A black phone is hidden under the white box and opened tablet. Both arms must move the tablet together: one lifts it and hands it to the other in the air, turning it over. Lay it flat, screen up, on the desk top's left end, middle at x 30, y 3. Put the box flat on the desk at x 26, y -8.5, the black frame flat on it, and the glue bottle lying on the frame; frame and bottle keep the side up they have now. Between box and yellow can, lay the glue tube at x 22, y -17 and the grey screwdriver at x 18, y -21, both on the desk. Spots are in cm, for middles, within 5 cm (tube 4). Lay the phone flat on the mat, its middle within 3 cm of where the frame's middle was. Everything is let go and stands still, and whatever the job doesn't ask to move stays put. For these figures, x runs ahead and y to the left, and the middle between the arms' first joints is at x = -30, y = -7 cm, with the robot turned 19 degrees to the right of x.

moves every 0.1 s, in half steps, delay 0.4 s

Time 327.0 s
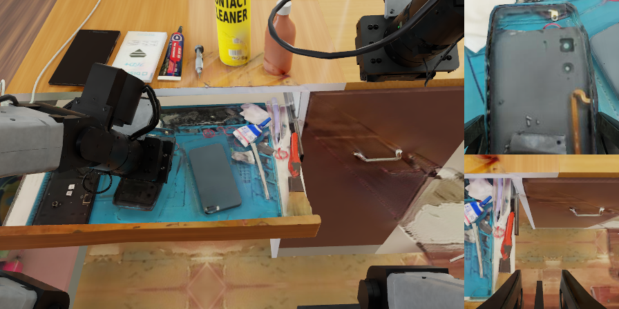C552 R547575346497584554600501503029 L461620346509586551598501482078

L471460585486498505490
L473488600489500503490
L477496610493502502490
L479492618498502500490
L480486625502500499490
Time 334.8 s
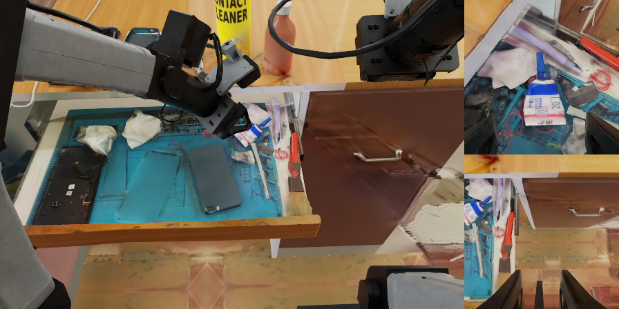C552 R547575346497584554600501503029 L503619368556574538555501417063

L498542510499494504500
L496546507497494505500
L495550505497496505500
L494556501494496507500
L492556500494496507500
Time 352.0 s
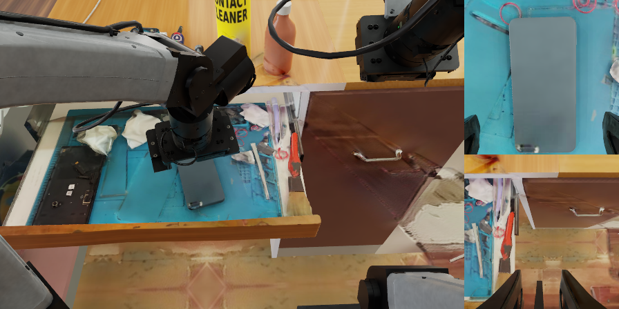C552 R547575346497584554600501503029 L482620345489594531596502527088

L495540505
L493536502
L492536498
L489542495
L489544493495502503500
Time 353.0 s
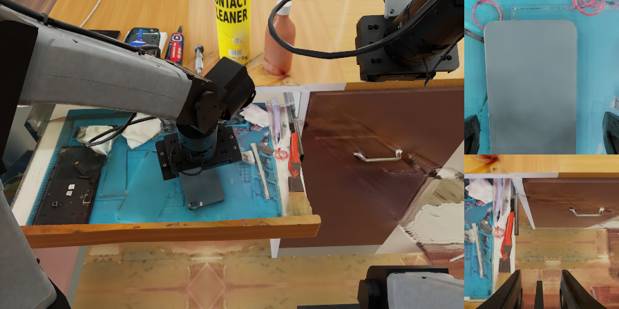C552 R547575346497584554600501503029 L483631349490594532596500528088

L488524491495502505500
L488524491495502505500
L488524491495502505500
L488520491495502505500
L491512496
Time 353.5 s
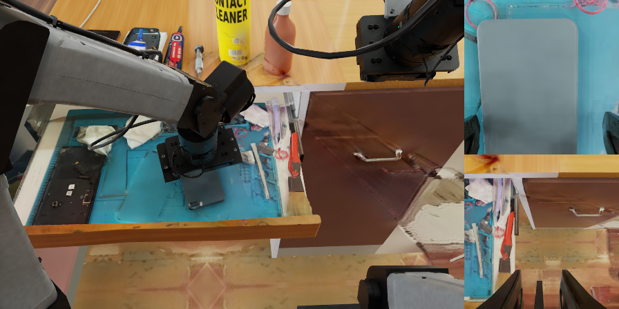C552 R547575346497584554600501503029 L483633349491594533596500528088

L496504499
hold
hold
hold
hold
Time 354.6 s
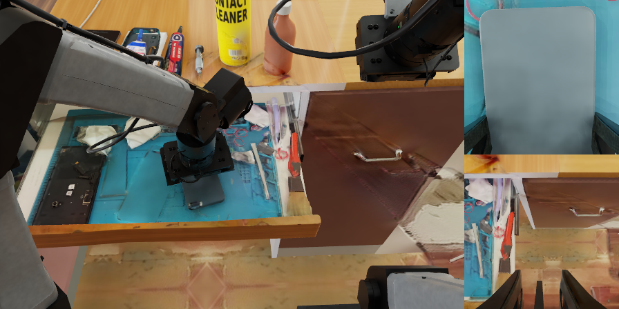C552 R547575346497584554600501503029 L481636348489595530596502527070

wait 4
L494474499
L492448498500504500490
L467440494500520500490
L448434495502534499490
L435446498505544495490
L433462498505552497490
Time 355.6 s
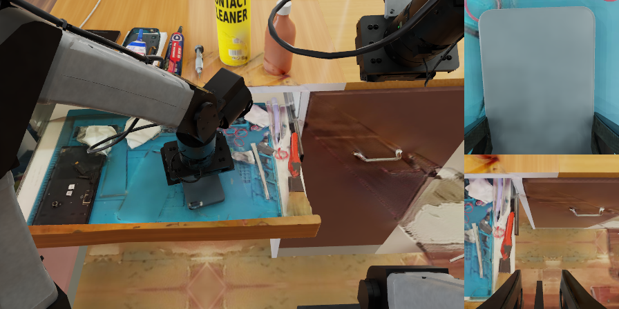C552 R547575346497584554600501503029 L481635348489595530596503527070

L445476499505554497490
L457478506508554494490
L471480516512552493490
L479482519515548491490
L496496524515536491490
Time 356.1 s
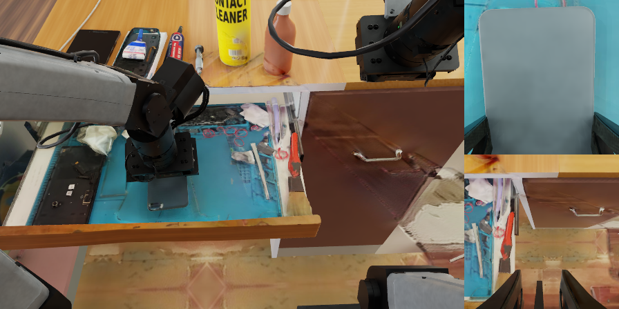C552 R547575346497584554600501503029 L466630343493596527599504510070

L507506529514526493490
L517508533516518494490
L518508535516510494490
L515500532514506493490
L515496532512504493490
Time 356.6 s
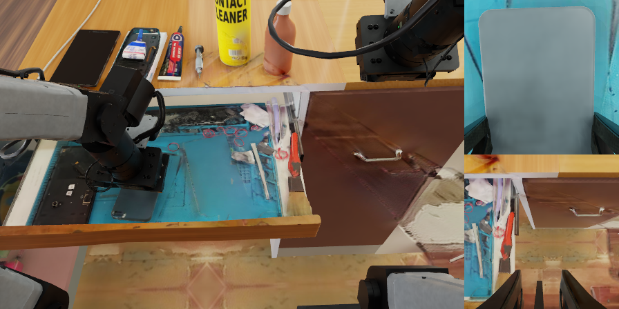C552 R547575346497584554600501503029 L457633339501597525599503487070

L515494532512504495490
L515494532512504495490
L515494532512502495490
L515492532512502495490
L515492532512502495490
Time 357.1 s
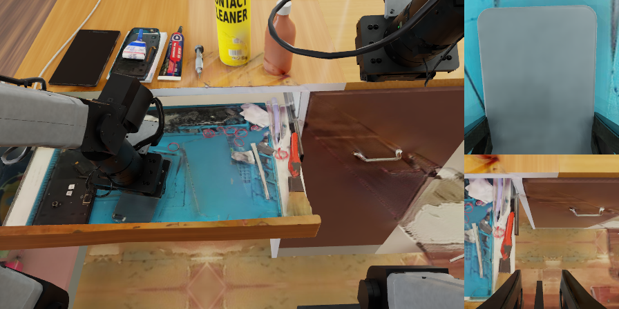C552 R547575346497584554600501503029 L457635339502596526598503482070

L515492531512502495490
L515492531512502495490
L513492530512502495490
L513490524510502494490
L513490524510502494490
L513490524510502494490
L513490524510502494490
L513490524510502494490
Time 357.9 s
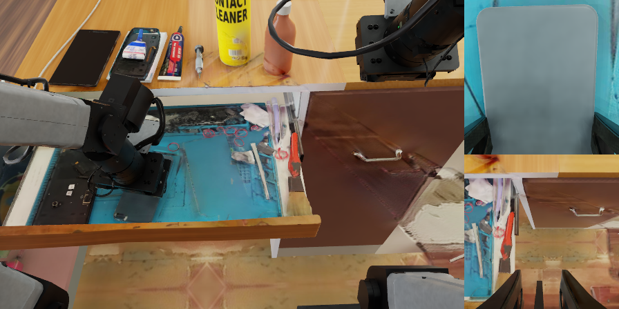C552 R547575346497584554600501503029 L458636340503596527598503482070

L513490524510502494490
L513490524510502494490
L513490524510502494490
L513490524510502494490
L513490524510502494490
L513488524510502494517
L513488524510502494517
L513476524510502494516
L507466512
L502448500
L499430494
L486404480
L472388464
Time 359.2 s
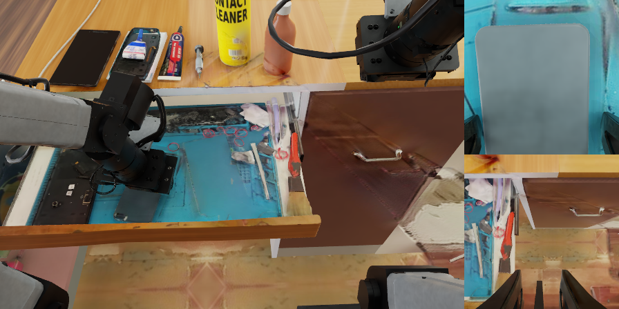C552 R547575346497584554600501503029 L459635342505595531598501481086

L459378451
L451376439491500502500
L453386433489502503500
L456396429484502504500
L465422432484504504500
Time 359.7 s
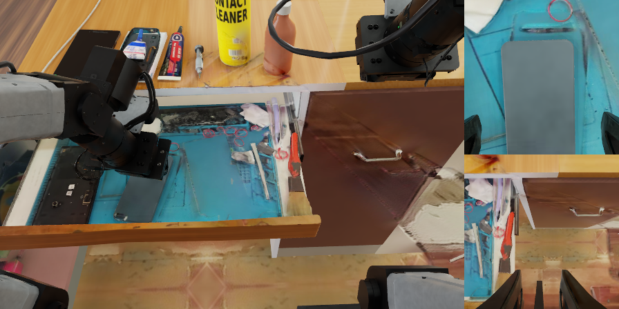C552 R547575346497584554600501503029 L457621342506593535598500481086

L474440440485504502500
L484466449487504501500
L491480461489502501500
L497484472494502501500
L498482481
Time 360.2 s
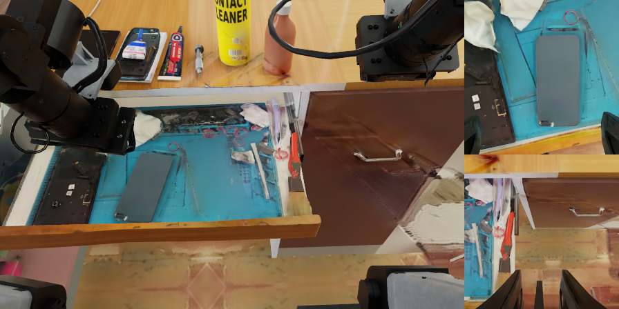C552 R547575346497584554600501503029 L450600337505593536598501482086

L499482485
L499480487
L499482489
L500488492
L499496494
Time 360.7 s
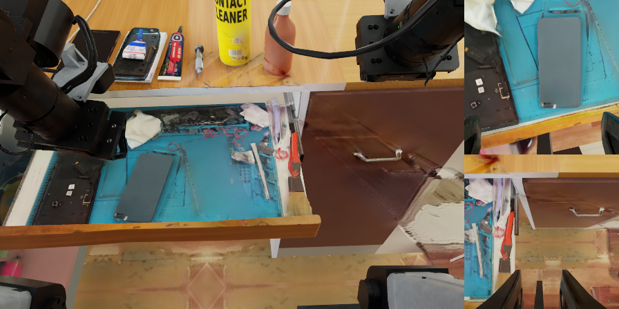C552 R547575346497584554600501503029 L448599333505595531598501481086

hold
hold
hold
hold
hold
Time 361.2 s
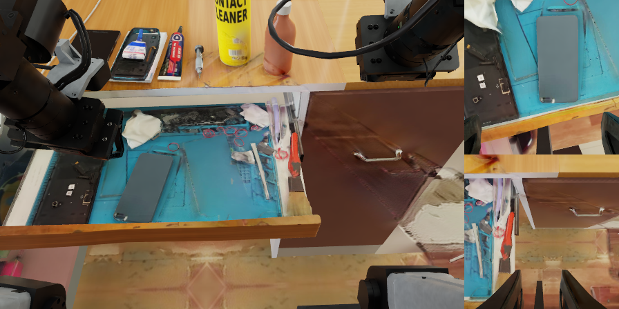C552 R547575346497584554600501503029 L448597331505595531598501480086

hold
hold
hold
hold
hold
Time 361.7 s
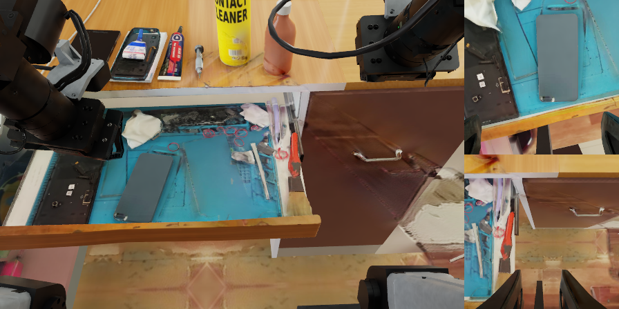C552 R547575346497584554600501503029 L448597331505595531598501480086

hold
hold
hold
hold
hold
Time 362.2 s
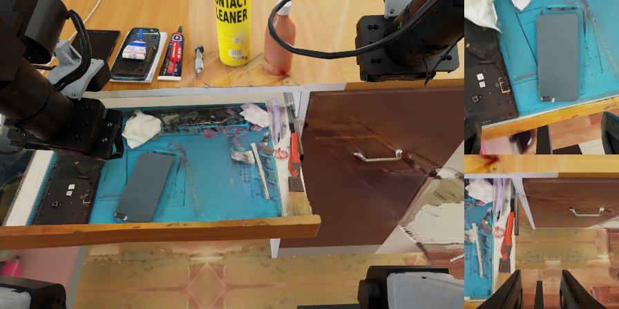C552 R547575346497584554600501503029 L448597331505595531598501480086

done
